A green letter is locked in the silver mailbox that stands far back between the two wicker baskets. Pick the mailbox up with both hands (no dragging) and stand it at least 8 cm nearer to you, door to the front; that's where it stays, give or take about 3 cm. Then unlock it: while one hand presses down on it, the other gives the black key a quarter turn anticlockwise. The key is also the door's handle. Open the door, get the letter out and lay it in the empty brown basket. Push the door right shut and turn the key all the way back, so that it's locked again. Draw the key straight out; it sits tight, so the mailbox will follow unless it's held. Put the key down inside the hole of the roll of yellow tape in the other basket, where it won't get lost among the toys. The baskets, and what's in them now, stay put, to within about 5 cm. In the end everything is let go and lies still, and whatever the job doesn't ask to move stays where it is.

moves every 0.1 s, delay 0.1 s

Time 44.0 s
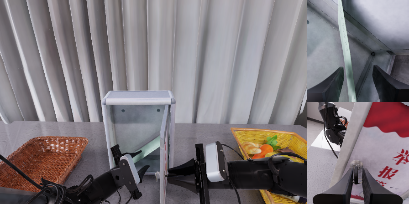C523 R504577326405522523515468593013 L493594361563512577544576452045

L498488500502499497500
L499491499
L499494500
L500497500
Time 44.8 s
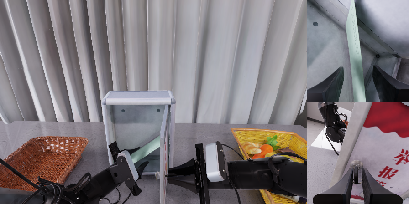C523 R504577326405522523516468593013 L492591362562509578547576454045

hold
L500501499500500501460
L500501500500500501460
L500501500500500500470
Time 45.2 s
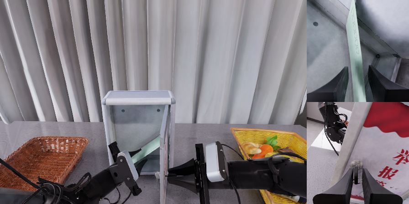C523 R504577326405522523516468593013 L492591362562509578547576454021

L499501500500500500490
L498505501
L499506500
L499505500
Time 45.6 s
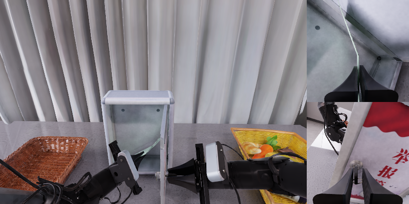C523 R504577326405522523516468593013 L493589361562507578547576455002

L499505500
L499505500
L499505500
L499504500
L492495495495497494500
L486487489493494488500
L482478483491493484500
L482472479492493482500
L486469474494494484500
